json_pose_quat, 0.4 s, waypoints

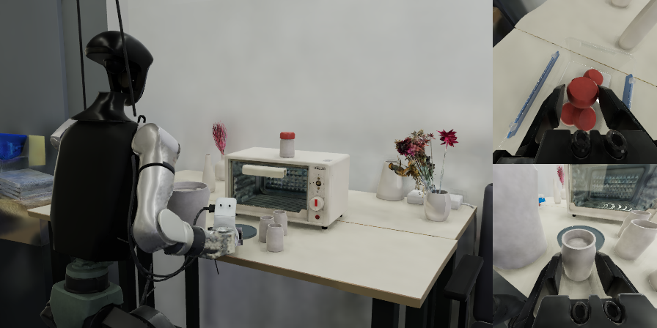R 209 -162 26, 86 47 -21, 48 -88 -1, 41. L 429 255 61, 67 33 -66, 45 -89 1, 42. Camera -730 -816 412, 83 53 -18, 54 -84 0
{"right": {"position": [0.209, -0.162, 0.026], "rotation": [0.160, -0.754, -0.192, -0.608], "gripper": 0.041}, "left": {"position": [0.429, 0.255, 0.061], "rotation": [0.089, -0.887, -0.213, -0.400], "gripper": 0.042}}

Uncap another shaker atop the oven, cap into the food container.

{"right": {"position": [0.206, -0.160, 0.024], "rotation": [0.166, -0.754, -0.191, -0.607], "gripper": 0.030}, "left": {"position": [0.436, 0.263, 0.035], "rotation": [0.101, -0.883, -0.217, -0.403], "gripper": 0.030}}
